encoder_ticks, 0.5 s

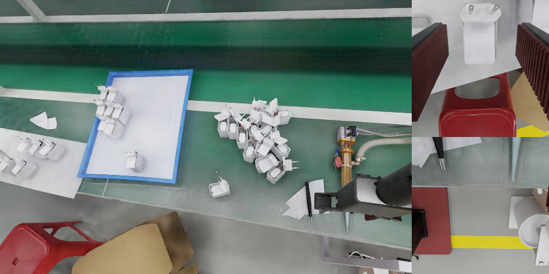R joints -69 62 126 -110 44 141 15, 446 -430 117, 0 3 -100, 0 -100 -3, 86. L joints 77 50 -110 -95 -54 104 2, 452 641 100, 18 -7 -98, -35 -94 0, 46. Camera 330 -252 765, 37 24 -90, 17 -97 -18
1258,2749,3483,796,2551,3658,2214,86,2925,2622,793,963,1428,3234,2070,46

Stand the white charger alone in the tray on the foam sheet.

1258,2749,3483,796,2551,3658,2214,86,2721,2620,990,870,1414,3325,1737,66
